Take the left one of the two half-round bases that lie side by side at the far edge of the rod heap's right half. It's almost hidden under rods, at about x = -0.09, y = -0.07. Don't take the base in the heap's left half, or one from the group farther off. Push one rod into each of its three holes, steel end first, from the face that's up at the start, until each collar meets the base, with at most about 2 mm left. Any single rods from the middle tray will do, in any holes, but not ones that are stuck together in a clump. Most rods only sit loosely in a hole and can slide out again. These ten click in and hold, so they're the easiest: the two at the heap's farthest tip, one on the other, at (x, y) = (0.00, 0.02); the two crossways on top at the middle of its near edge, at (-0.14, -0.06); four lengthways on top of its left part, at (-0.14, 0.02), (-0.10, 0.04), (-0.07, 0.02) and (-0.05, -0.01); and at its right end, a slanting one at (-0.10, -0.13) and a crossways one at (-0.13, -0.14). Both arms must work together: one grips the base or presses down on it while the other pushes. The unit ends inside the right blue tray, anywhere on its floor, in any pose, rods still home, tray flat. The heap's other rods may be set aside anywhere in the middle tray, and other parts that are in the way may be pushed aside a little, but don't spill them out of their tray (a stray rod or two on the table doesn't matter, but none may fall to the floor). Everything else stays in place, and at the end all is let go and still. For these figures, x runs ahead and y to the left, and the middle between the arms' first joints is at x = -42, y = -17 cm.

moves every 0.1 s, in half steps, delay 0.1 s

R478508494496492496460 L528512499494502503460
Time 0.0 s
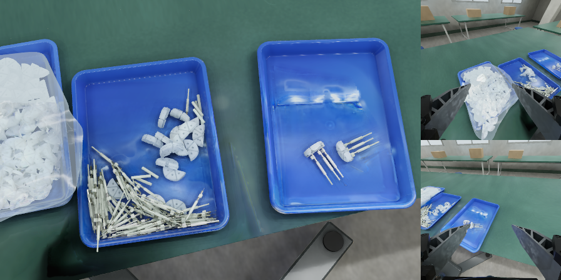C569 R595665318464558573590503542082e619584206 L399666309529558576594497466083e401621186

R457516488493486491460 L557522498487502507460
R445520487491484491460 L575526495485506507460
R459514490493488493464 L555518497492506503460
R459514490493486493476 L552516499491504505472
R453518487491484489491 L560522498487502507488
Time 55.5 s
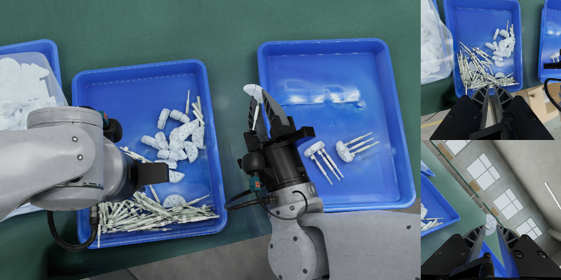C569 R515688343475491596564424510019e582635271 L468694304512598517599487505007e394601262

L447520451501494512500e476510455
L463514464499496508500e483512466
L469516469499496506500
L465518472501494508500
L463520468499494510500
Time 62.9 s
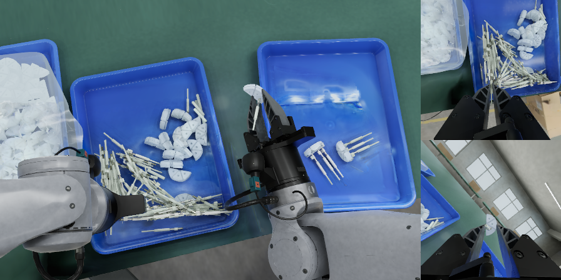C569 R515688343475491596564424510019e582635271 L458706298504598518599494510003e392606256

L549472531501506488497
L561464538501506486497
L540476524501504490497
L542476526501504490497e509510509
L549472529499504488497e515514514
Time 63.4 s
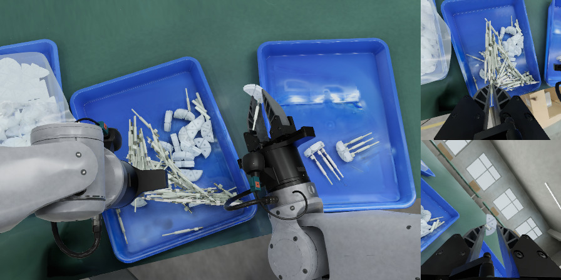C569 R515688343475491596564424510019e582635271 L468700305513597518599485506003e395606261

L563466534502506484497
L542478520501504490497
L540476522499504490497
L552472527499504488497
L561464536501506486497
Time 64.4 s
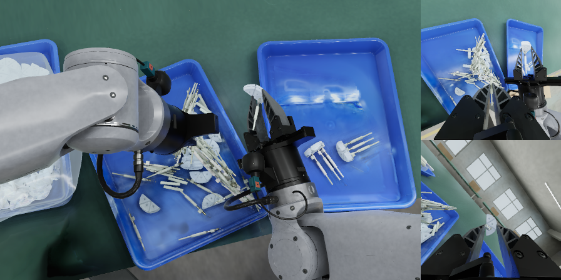C569 R515688343475491596564424510019e582635271 L492685320534593517594466499003e404607271

L536480524499502492497
L547476529499504488497
L555466538501504486497
L534478523501504492497
L534492517501502492497
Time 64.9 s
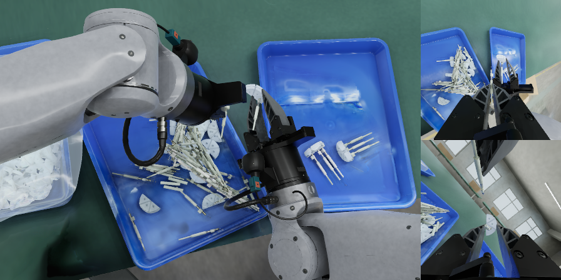C569 R515688343475491596564424510019e582635271 L503679327543589516590457497003e410609276

L539500514499502492497
L537504512499504494497
L524512502
L515520495e510522499
L511520493e508522497
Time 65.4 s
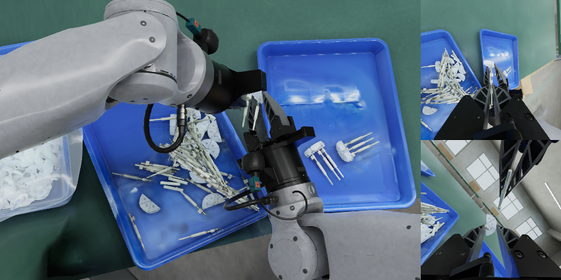C569 R515688343475491596564424510019e582635271 L510679330547587515588453495003e415611279

L509518493
L506514497
L506512497
L507514495
L505516492
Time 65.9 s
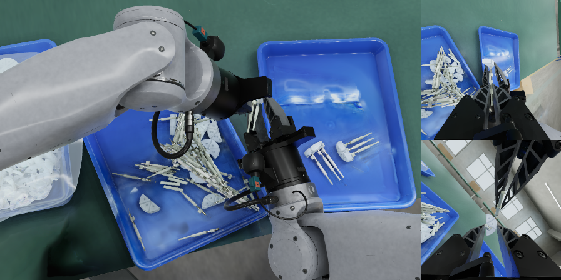C569 R515688343475491596564424510019e582635271 L512682330547587515588453495003e416614278

L505514494
L502510496
L500506496
L498504496
L498504498
L498504498
L498504498
hold
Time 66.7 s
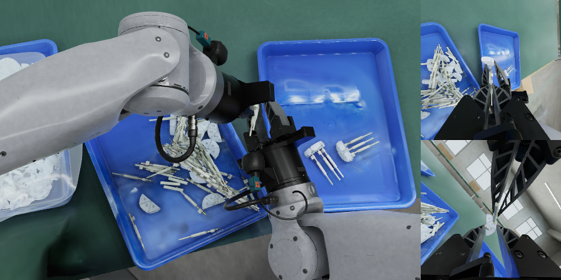C569 R515688343475491596564424510019e582635271 L513684329547587515588453495003e417614279

hold
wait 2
L501504506
L503506512
L504506517
L505506515
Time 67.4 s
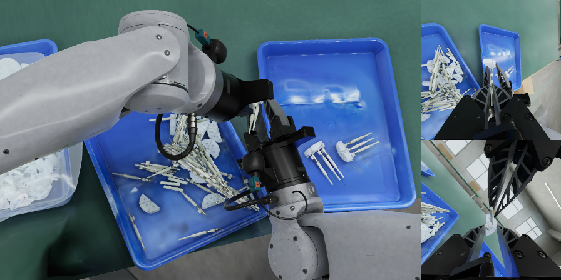C569 R515688343475491596564424510019e582635271 L513685331547587515588453495003e418615279

L505502511
L503500510
L499498512
L499498514
L499500514
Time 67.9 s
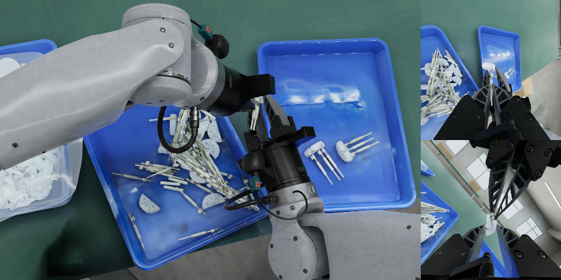C569 R515689343475491596564424510019e582635271 L514685333548587514588453495003e419615280

L498502518
R496498500 L496500518
R494498497 L494500516
R492498497 L492500515
R492498497 L493500513
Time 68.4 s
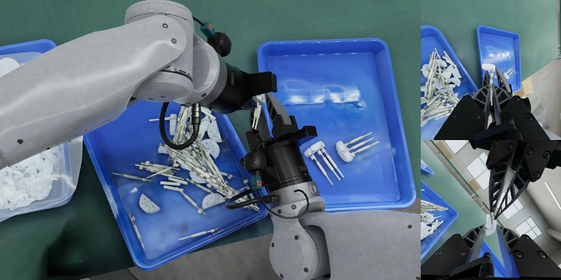C569 R516689343475491597564424509019e582635271 L514686333548587513588452494003e421615280

R492498497 L493500513
R492498497 L493498513
R494498497 L493498511
L497498506
L497498506
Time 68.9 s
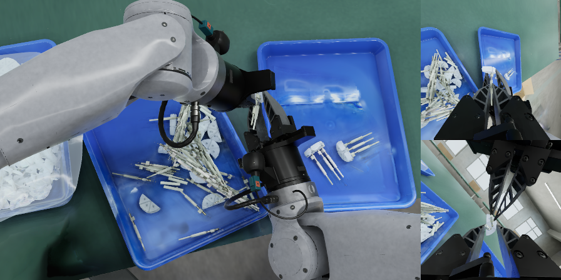C569 R515688343475491596564424510019e582635271 L514686334548587514588453495003e421615280

L497498506
L497498506
L497498506
L497498506
L497498506
L498500504
L498500504
L498498504
L498498504502498500514
L498500504502498500506
hold
L507500495
L505500494
L505500494
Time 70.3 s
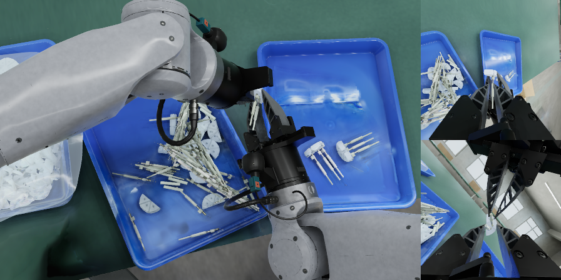C569 R515688343475491596564424510019e582635271 L513686336547587516588453495008e420615280

L504500496
hold
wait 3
L487476507
L476452516
L457454510502494502518
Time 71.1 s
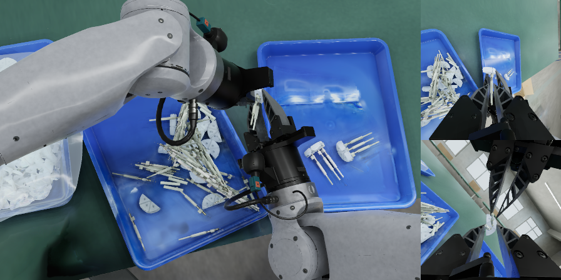C569 R515688343475491596564424510019e582635271 L512683335547587514588453495008e419614280

L447470489502490504518
L443494466500488504510
L446506458500488504500
L445518450499488506500
L459514464499492506500e467512465
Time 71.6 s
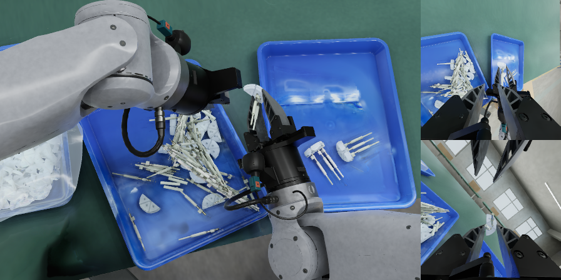C569 R515688343475491596564424510019e582635271 L500679330543588519589455504025e408611274

L460516462497492506500e469514463
L454514457500488504500
L444518452499486506500
L459512464498492504500
L460514462498492504500
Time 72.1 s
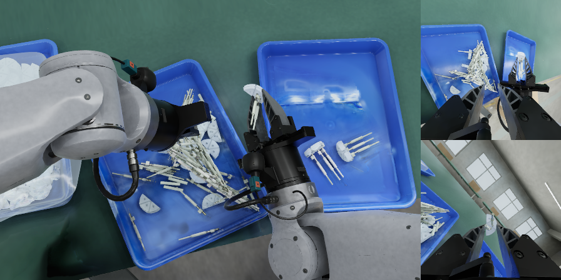C569 R515688343475491596564424510019e582635271 L489683320537590522590459513025e399612263

L452516457499488506500
L445520448497486506500
L462514462498492504500
L464518460500492504500
L461522452499488506500
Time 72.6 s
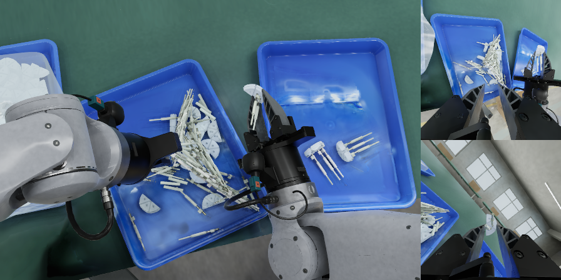C569 R515688343475491596564424510019e582635271 L478686310532591525590462522025e392610254

L456530439497488506500
L470520459498492504500e486502462
L474524455498492504500e487504465
L473526451500490504500
L468534437497490506500
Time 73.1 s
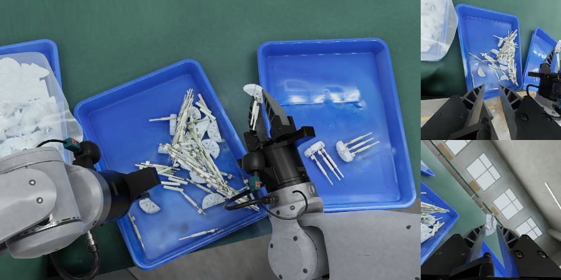C569 R515688343475491596564424510019e582635271 L470692299526593527589466530025e388609244

L478524454498492504500
L480528454496492504500
L478530456500490504500
L479532452498492504500
L482524460498494504500
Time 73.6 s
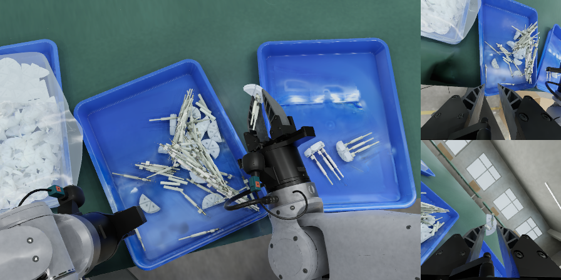C569 R515688343475491596564424510019e582635271 L464700287520594529587469538025e386608238

L488514477
L497518488
L500520498
L502522500
L502518502
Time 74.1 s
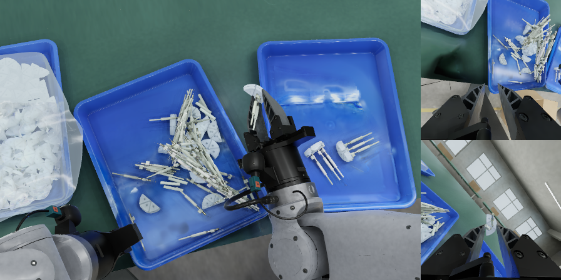C569 R515688343475491596564424510019e582635271 L463704284519594528587471540025e385609236

L500514500
L500512500
L502512502
L502512502
L500512500
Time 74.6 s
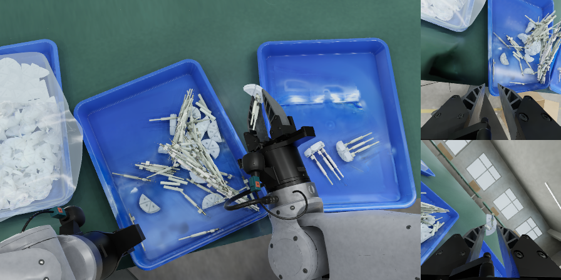C569 R515688343475491596564424510019e582635271 L463708284519594528587471540025e386611237

L500506500
hold
Le501506492
Le501506492
hold
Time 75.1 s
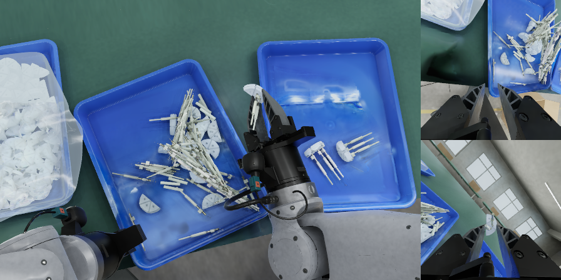C569 R515688343475491596564424510019e582635271 L463709284519594528587471540025e387612237

hold
hold
L500516504
L499528508
L502524504
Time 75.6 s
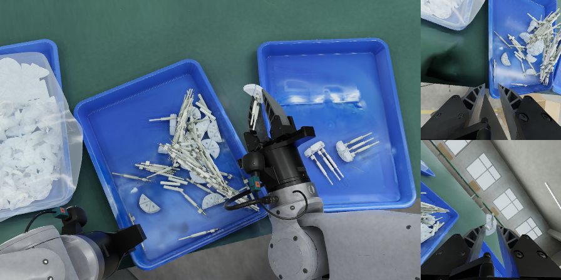C569 R515688343475491596564424510019e582635271 L463711285518594529587471540025e387613237

L504522500
L504520502
L504518502
L502512502
L504510500
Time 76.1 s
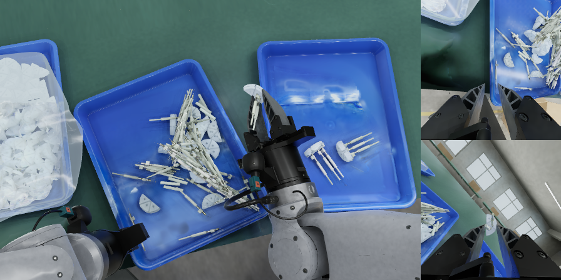C569 R515688343475491596564424510019e582635271 L463715286518594529587471540025e389616239

L504510500
L504512500
L502512502
L502510500
L504506498
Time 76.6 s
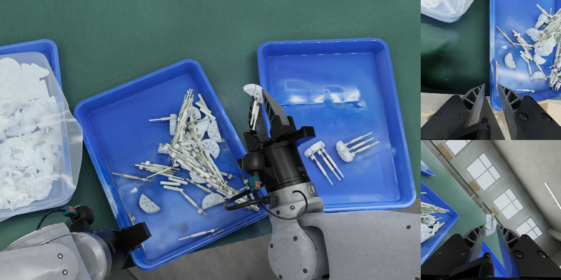C569 R515688343475491596564424510019e582635271 L464718287518594529587471540025e390618240

L502504498
hold
hold
hold
hold
hold
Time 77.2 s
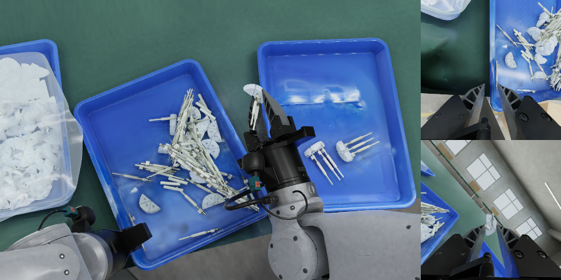C569 R515688343475491596564424510019e582635271 L464719287518594528587471540025e390618240

hold
L500498502500498500475
L500498500500498500475
L500500498500500500488
L498502498498500500491
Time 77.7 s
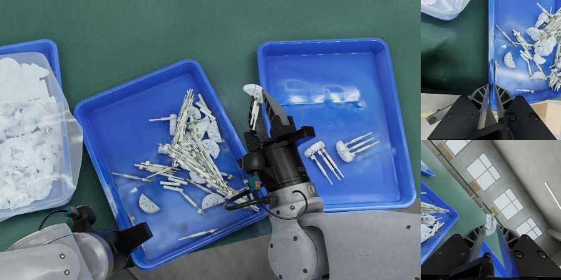C569 R515688343475491596564424510019e582635271 L464718287519594529586470541009e390618240

L498500498498500500491
L498500498500500500491
hold
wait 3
L492502503500502500491
L485502507500506500491
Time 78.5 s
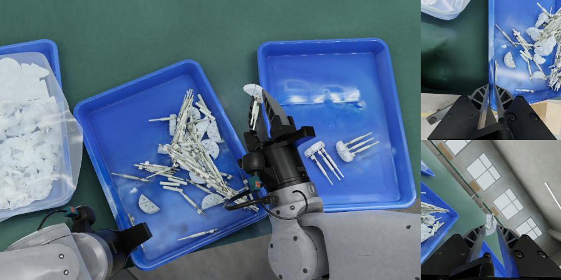C569 R515688343475491596564424510019e582635271 L464718287519594529587470540009e390618240

L479500508500506502491
L475500512500506502491
L475502514500506502491
L472500517502506502491
L466500519502508502491
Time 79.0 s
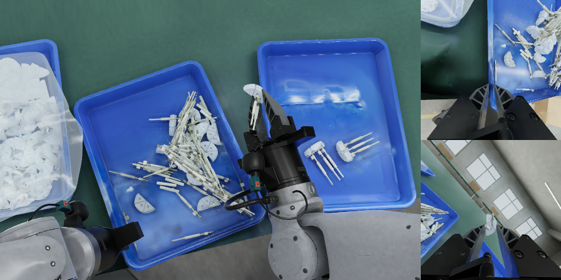C569 R515688343475491596564424510019e582635271 L461718287522594526589470534009e388615239

L464500523502508502491
L466500523502506502491
L463500525504506502491
L461500526504508504491
L461500528504508504491
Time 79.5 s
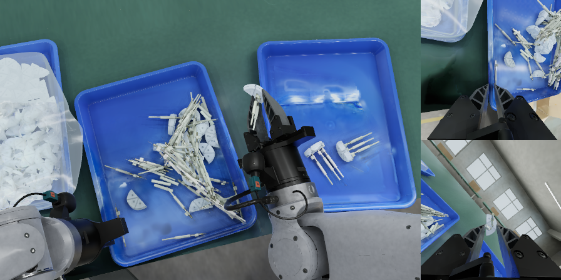C569 R515688343475491596564424510019e582635271 L456718290525594524591469526009e387612238

L463500529504506504491
L461500528504506504491
L463500529504506504491
L465500529504504504491
L469500525504502502491
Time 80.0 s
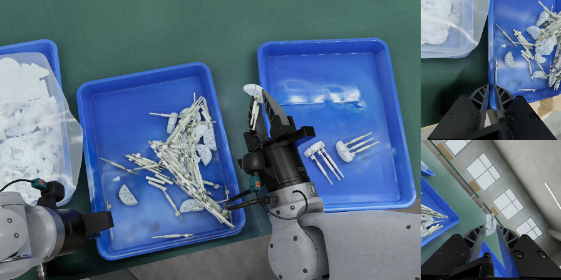C569 R515688343475491596564424510019e582635271 L451718293527594521593469518009e386610238

L474500522
L474500522504500504491
L474500522504502504491
L474500524504502504491
L474500522504502504491
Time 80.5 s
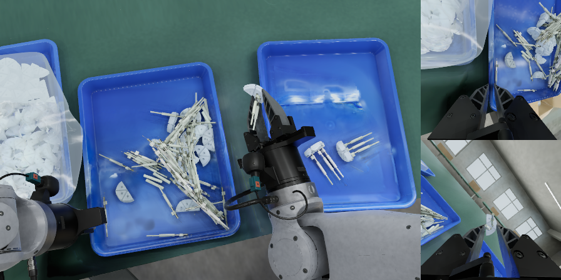C569 R515688343475491596564424510019e582635271 L448719295528594521594469515009e386610238

L474500522
L478500518
L480500516
L482500516
L482500516
L482500516
L482500516
L482500516
L482500516
L483500514
L483500514
L482500516
L482500516
L483500514
L482498516
L480494518
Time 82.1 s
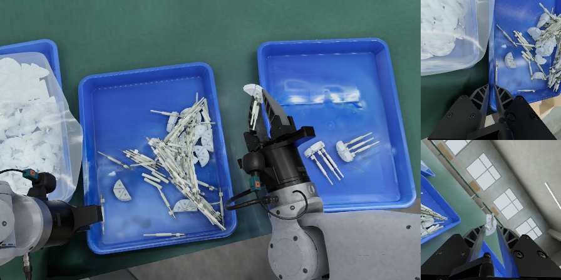C569 R515688343475491596564424510019e582635271 L447719296528594520594469514009e386609238

L478494518
L482496516
L486498515
L488498515
L491496513
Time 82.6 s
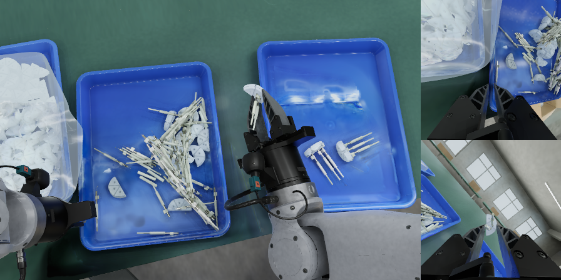C569 R515688343475491596564424510019e582635271 L444718297527594521594470514010e386609238

L495496512
L495496510
L495496510
L495496510
L497498510
L497498506
L500498504
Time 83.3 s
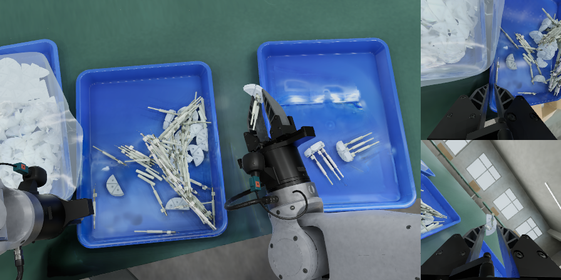C569 R515688343475491596564424510019e582635271 L443718298526594522594470514010e386609238

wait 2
L504498502500496500491
L508498503500492500491
L510502501500492500491
L510506499498494500491
L508504497498496498514
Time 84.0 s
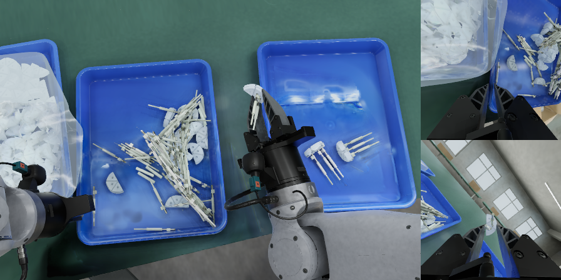C569 R515688343475491596564424510019e582635271 L443718299524594523594471519010e386609238

L506502497500498498510
L507502495498500498507
L505502492
L505502492
L504502496
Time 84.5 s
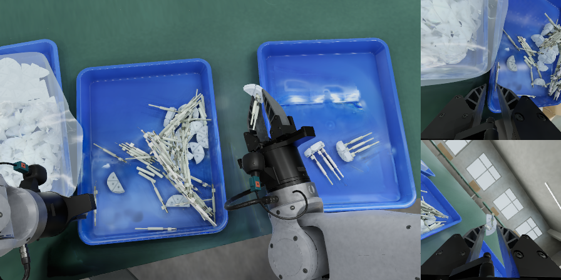C569 R515688343475491596564424510019e582635271 L443718300524594524594471520020e386609238

L504502496
L502500496
hold
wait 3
L493474493
L487448487
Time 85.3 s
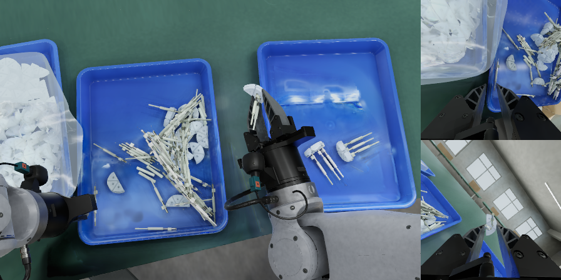C569 R515688343475491596564424510019e582635271 L444718299525594523593470520020e386609238

L486446501504510502489
L491458513506518503489
L496470522508526501495
L497478526508534501500
L497484528508536503500
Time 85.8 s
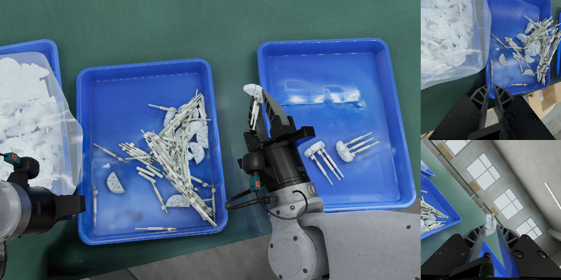C569 R515688343475491596564424510019e582635271 L442708298528594520595471503008e384603235

L501484532510534503500
L503484532510534501500
L501484532508536501500
L501486532508536503500
L501486532508534503500
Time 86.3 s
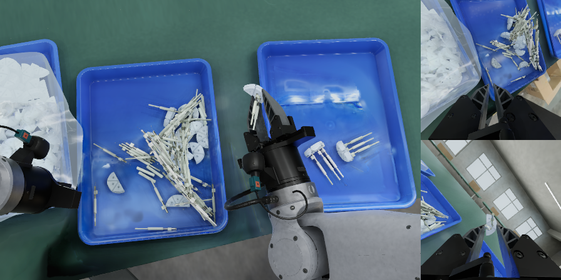C569 R515688343475491596564424510019e582635271 L443705304533593516591473469008e385604238

L503486530508534501500
L501490528508536501500
L501492528508536503500
L501494528508534503500
L503494528508536503500
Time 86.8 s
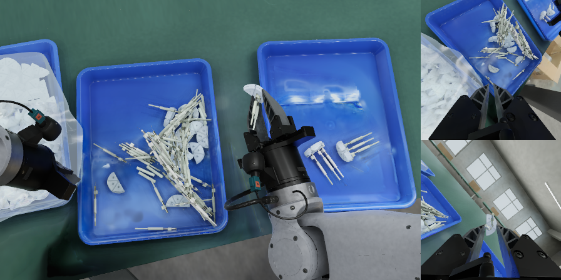C569 R515688343475491596564424510019e582635271 L443702310536593510576477439008e387605245

L503496526508536503500
L503496526508536501500
L502498524508536501500
L501500526508536503500
L503502526506536503500
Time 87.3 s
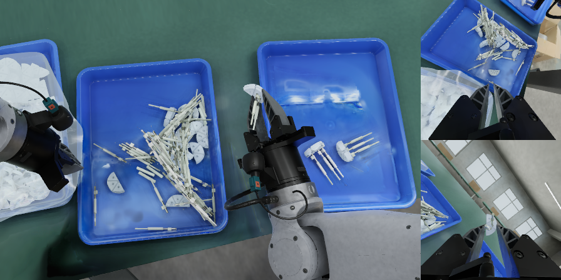C569 R515688343475491596564424510019e582635271 L444702315538593503551482416008e390605253

L503502526508536503500e519510530
L503502526508536503500e519512528
L508502525506534501500
L505504527508534501500
L504504524508536501500
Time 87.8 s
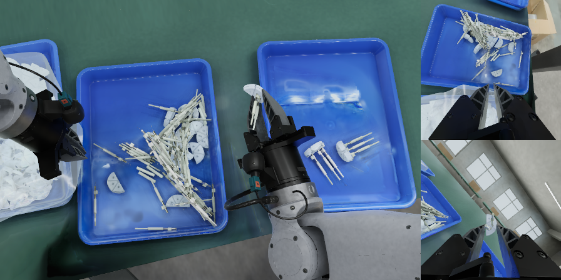C569 R515688343475491596564424510019e582635271 L445703321536593496520488403008e395606261

L504504522508536503500
L503502526508536503500
L504502524506536503500
L504504524508536503500
L506504523508536501500
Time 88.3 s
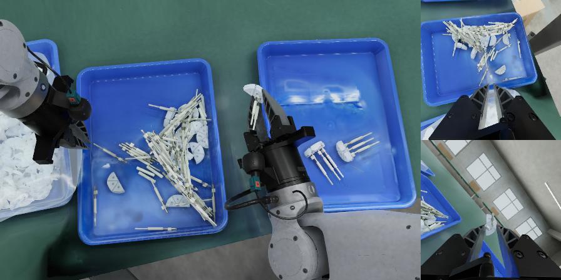C569 R515688343475491596564424510019e582635271 L446704326532594490487494401008e401606268

L504504520506536501500
L502506520508536503500
L504510519508534503500e524514518
L506512517506532503500e526518517
L511518511502516500500
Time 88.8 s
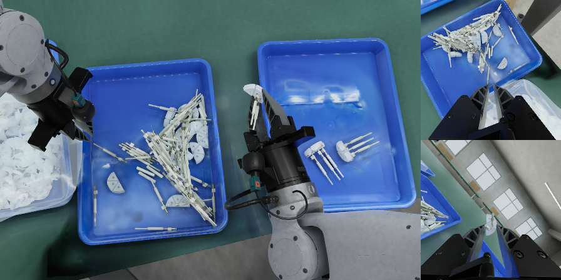C569 R515688343475491596564424510019e582635271 L446706330526595486455499411008e407608274

L512522505
L508522501
L508518501
L506514501
L504512502
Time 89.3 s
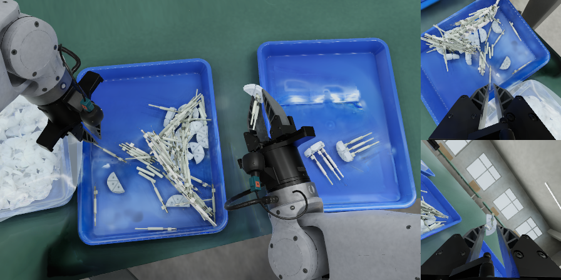C569 R515688343475491596564424510019e582635271 L448711331526595485451499413008e411611276

L504512502
L504512500
L504512500
L502506502
hold
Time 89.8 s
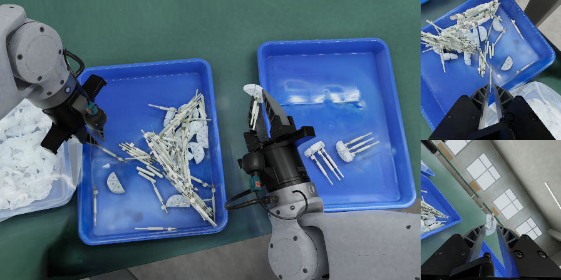C569 R515688343475491596564424510019e582635271 L449713331526595485451499413008e412613276

hold
hold
L506516501
L510528497
L509524493
L506518497
